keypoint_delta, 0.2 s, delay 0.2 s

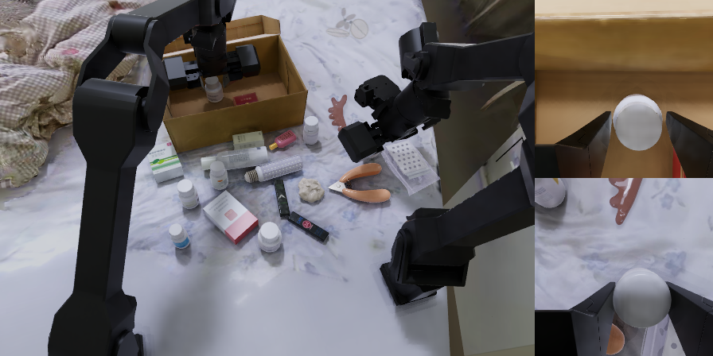R 206 518 408, -14 96 25, 88 0 48, 35. L -117 517 568, -11 95 30, 96 2 28, 43. Camera 552, 0 85 53, 100 0 0

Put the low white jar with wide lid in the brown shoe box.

R500500500507500504493500496 L500495499505500502497500500
